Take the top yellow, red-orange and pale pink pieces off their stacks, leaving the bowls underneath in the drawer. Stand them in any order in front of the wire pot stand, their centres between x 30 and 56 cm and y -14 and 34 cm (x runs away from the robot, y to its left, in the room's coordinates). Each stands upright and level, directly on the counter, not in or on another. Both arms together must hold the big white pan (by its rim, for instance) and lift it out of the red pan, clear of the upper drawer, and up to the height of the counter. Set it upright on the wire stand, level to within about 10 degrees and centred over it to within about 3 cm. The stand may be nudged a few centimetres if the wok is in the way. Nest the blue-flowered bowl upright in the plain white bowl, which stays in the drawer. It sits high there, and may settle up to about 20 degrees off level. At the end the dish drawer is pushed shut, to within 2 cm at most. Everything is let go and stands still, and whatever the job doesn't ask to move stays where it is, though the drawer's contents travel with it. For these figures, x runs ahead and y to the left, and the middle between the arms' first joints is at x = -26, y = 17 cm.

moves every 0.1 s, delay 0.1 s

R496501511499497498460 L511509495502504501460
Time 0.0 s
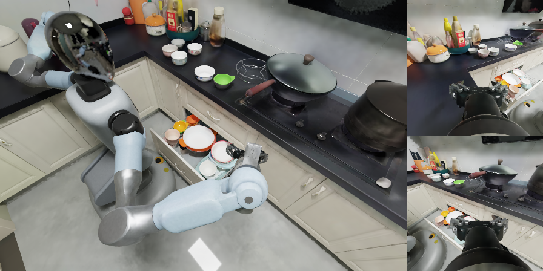C553 R541652351525557578595498470104e442642273 L345648556578556529531506405104e268642456

R492502521499494496460 L522518490504508503460
R492502521499494496460e498487499 L522517490502507502460e499487496
R492502522499494496460e497482499 L522516490503508502460e499482496
R491505523498493495471 L522522488503509504463
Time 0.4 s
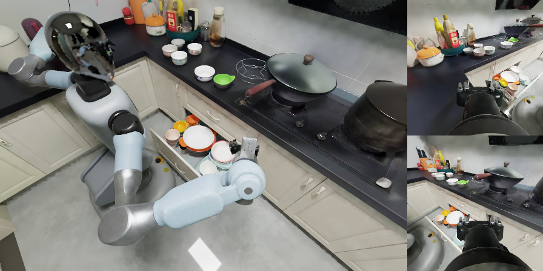C553 R539652359523556579597492478052e443640273 L353653552579556525522512403051e268640455

R489504528498491495483 L528525485503510504475
R493502519499494497495e501487500 L519516491502506503490
R493502518499495496500e500484500 L519515491503507502500e501491502
R492504521498494495500 L523518490504509503500e501491504
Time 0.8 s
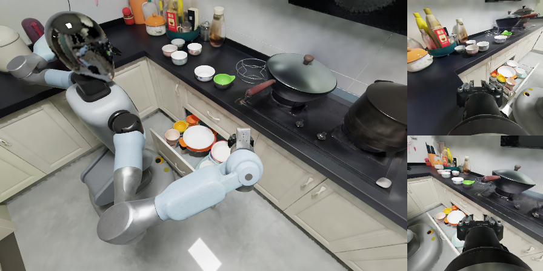C553 R536653367519556580598486487035e444637274 L361660548579558519511518402027e269638456

R488503528498492495500 L527525485503510504500
R493502519498494497500 L519516490502507502500
R493501518499494496500 L518516490502507502500
R491501524499493495500 L522520489504508503500
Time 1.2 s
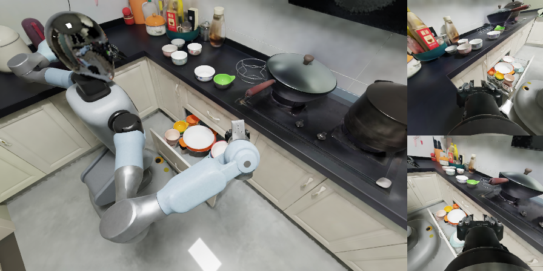C553 R533654375515557581598480496035e447635274 L369667544579560513499522402027e269636459

R489502530498492494500 L528524484504511504500
R492501519498494496500 L518516489502507503500
R492500518498494497500 L517516490503507502500
R491501523498493496500 L521521488504509503500
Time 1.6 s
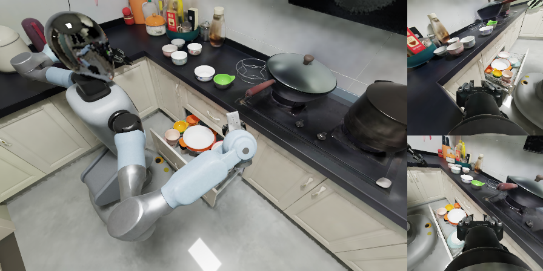C553 R530654384512559580596474505035e451636276 L377675540578563508488528405027e271636463

R488502530498491495500 L527525483504511504500
R492501518499495496500 L517516488502507502500
R492500518498495496500 L516516488502507502500
R491500523497494496500 L520521487504509504500
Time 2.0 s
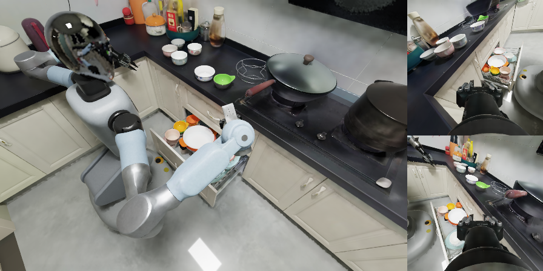C553 R527655393508560579594469514035e457636278 L384682535576565503476531408027e272636467

R487500530497491496500 L526526482505511504500
R492500518498495497500 L516516488503507502500
R492500518497495497500 L514517487502507503500e505506511
R490500523496494496500 L518522487504509504500e507506516
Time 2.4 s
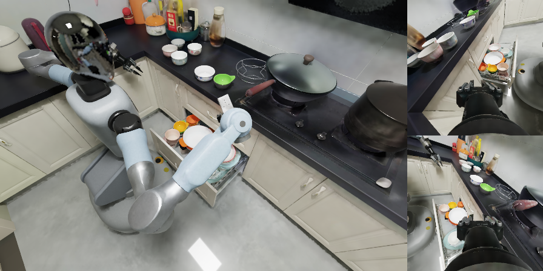C553 R524655401505563577591465523035e465636281 L391690530572569498464535414027e275636473

R485500530496491495500 L525525481504512503500
R486500529496491495500 L523525482505512504500
R486499529495492496500 L522527481505511505500
R487499528495492496500 L521525481504511504500
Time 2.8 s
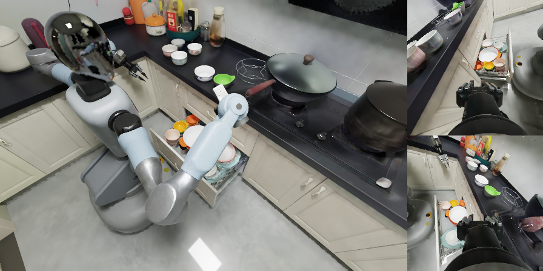C553 R519656413500568573585461536035e476636288 L400701524567574493449539423027e279637480

R486498529495492496500 L520526480504512504500
R486498530495492496500 L520527481505512504500
R487497528496492496500 L519525481505511504500
R487496527495493496500 L517526481504511504500
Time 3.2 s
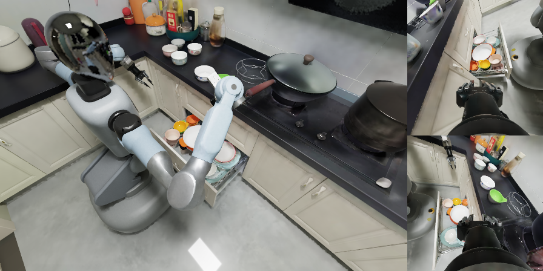C553 R514656425496574567578460548035e489637299 L408711517562578488435541436027e284638489

R486496529494493496500 L517527480505511505500
R486495528494493496500e525488534 L516525481504511504500
R487496527494493497500e521481533 L516525480504511504500
R488496528493493496500 L515528481505511505500
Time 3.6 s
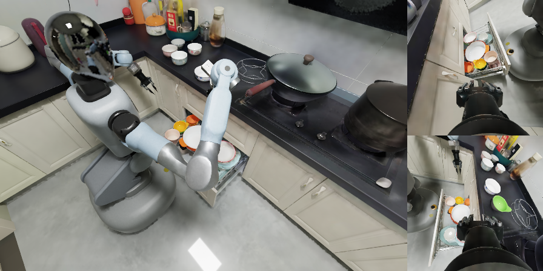C553 R509655435494580560571461559035e500635313 L414721511555582486424542450027e292639497

R488497526493494497500 L514525481505511504500
R487497526493494497500 L514524481505511504500
R488497527493493496500e511471537 L515527480505511505500
R487497526493493497500e507468532 L514524480504510504500
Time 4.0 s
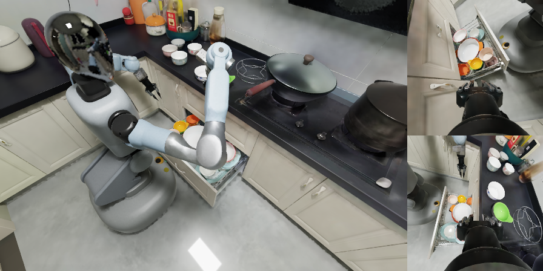C553 R503654447492586550562465570035e506627328 L420732504547587485415540466027e301640505

R491496525493495496500 L513524481504510504500e529498520
R489497527493494496500 L514527482505511505500e535497522
R488498526493494497500 L513524484506511505500
R490498525493494497500e496466534 L514524486506510504500
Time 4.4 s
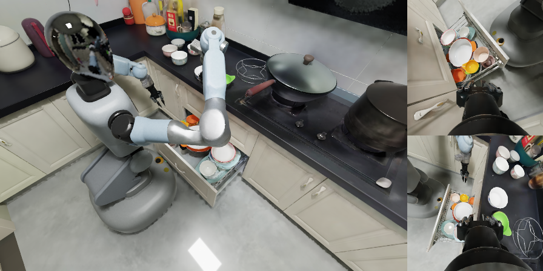C553 R498653457493591541554469578035e508615344 L425741497540591485409537482027e314642513

R491498528493494496500 L514527483505511504500
R492498527494495496500 L512527482504510505500
R494502526495497498500 L512528485504509504500
R498504527496498498500 L513530486504508504500e543502512
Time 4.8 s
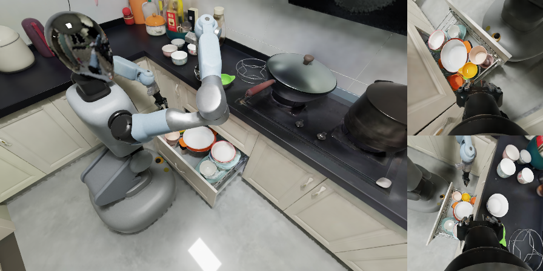C553 R494653468494594532546474585035e506604358 L431752490533593487406533498027e329644519

R498506526497497499500e488477528 L511530487504507504500e543501511
R499504517e488477515 L507519494503505503500
R505503513 L505517498502502501500
R504505513 L504518499501501501500
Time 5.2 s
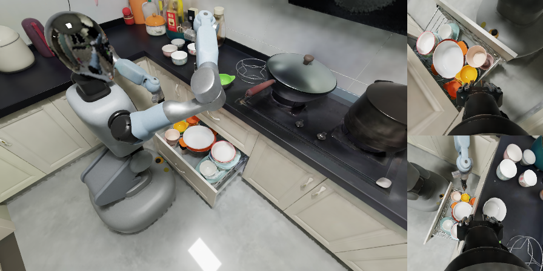C553 R494655476494595530544476586035e503597367 L435760487530595488405530506027e341645522

R502507513499500499500e492488512 L502519496
R502505510e490484509 L503515498e517497502
R504502508 L502513499501501501500e516495502
R503502506 L501509501
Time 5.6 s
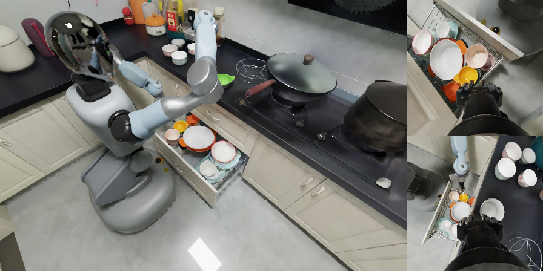C553 R494657480495595529544476587035e500593370 L436767485528595488405529508027e347647522

R501503506e492488505 L502507502
R501503505e489484504 L501507500
R504501503 L500507500e509495501
R503501503 L501506500e511494501
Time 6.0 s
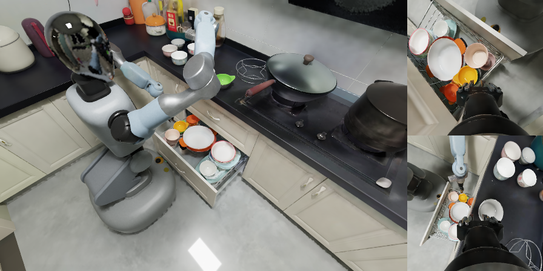C553 R495657482495596529544476587035e498590372 L437769484528595488405529508027e350646523

R501502504 L501505502
R500502504e491489504 L501504501
R500502502e491488503 L500503500
R503500500 L499502500
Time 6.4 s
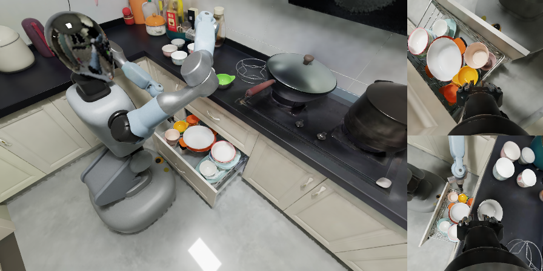C553 R495658483494595529544476587035e496588373 L437770485528595489405529508027e352645523

L499502501
hold
hold
hold
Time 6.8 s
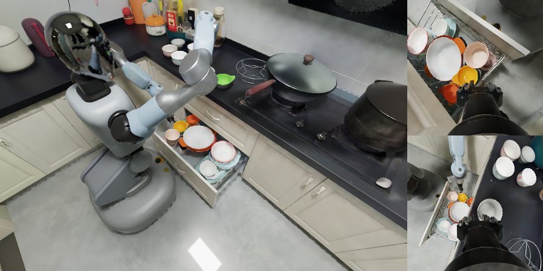C553 R495658483495596529544476587035e496587373 L437771485528595489405529508027e353646523

hold
R500508503 L502508497
R499515505 L504514495
R498519504 L504515495
R498516502e497498505 L503512497
R499513502e496495504 L503510498e515497500
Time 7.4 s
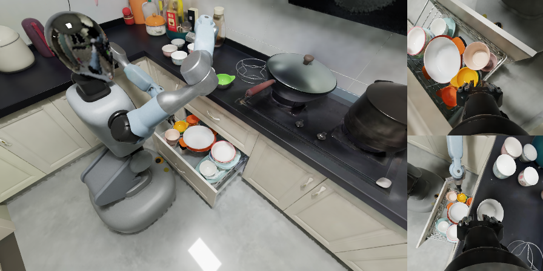C553 R495664486494595530544476587035e496588374 L439776483528595488405529508027e357648522

R500510501 L502508498e515494500
R499507501 L502505501
R499507501 L502504501
R499507501 L502504500
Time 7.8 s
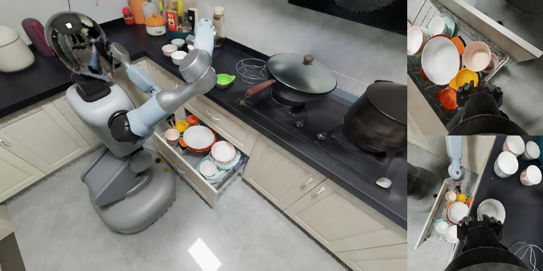C553 R495667486495595530544476587035e495587376 L440778482528595489405529508027e361648522

R499507501 L501505499
R499506501e496496503 L501505499e511495500
R499506500e495495503 L501504500e512493500
R500503499 L501501502
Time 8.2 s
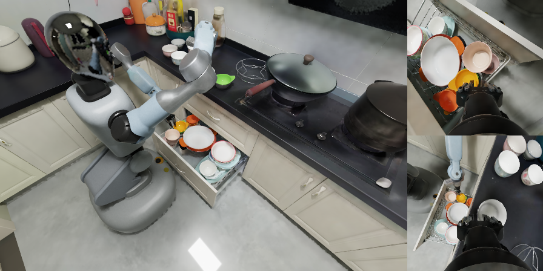C553 R494669487495595529544476587035e495587376 L440780481528595488405529508027e363648522

L501499503
L501499501
hold
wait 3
R500500500500500500466 L501499501500501500473
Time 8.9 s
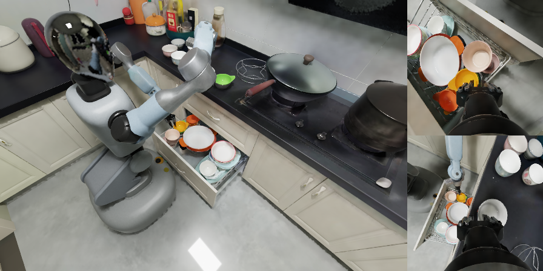C553 R494669487495596529544476587035e494586376 L440780481528595489404529508027e364647522

R500500500500500500466 L500499501500501500473
R500500500500500500477 L500500501500500500484
hold
hold
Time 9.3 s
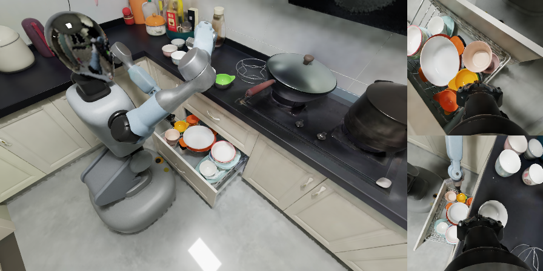C553 R494669487495595529544476587003e494586376 L440780481528595488405529509002e364647522

hold
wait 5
R499494500 L501495502
R498488500 L501489503
R498481502 L503482503
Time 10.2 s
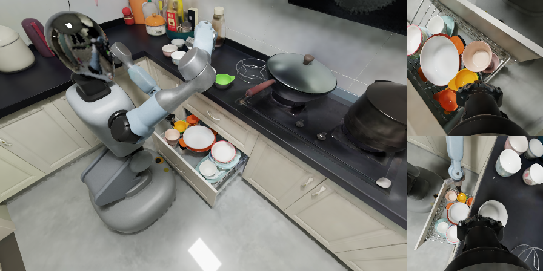C553 R494668486495596528544477587003e494586376 L440779482527596489404528508002e364645522

R497477502 L504479502
R496474503 L505474503
R495473503 L503470501
R497482503e491490501 L503479499
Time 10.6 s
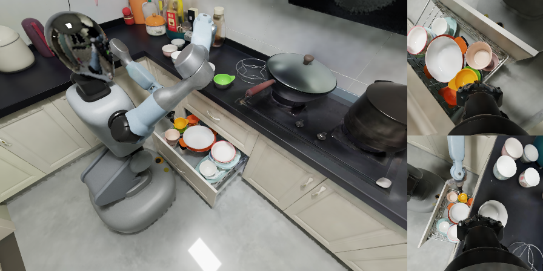C553 R492659486495596528544477587003e492583376 L441770484527596489404528508002e361641523

R499491502e494493501 L502491497
R502498501 L500498496
R501499501 L500499497
R500498501 L500499498
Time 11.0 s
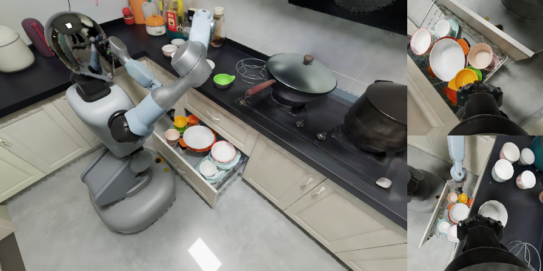C553 R492658486495596529544477587003e490581375 L441768484527595489404528508002e359639523

R500498501
R500498501
R500498501
R500498501
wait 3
R491499490 L499485499498499500499
R482497479 L497470499496497500499
R480497478 L501469501496497499499
R483501476499497500498 L501469499496498499499
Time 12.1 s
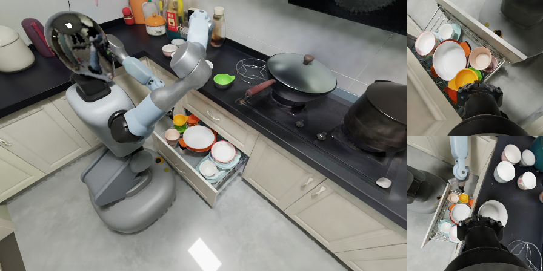C553 R487656481495595529544476586003e490579370 L440759483527595485404528504002e354635523

R485504470499497500498 L498466498496497499499
R486505466500498500498e497493467 L499461499496496498499
R490504476e494492477 L500473499497498499499
R495508474499497500498 L501473500497498499499
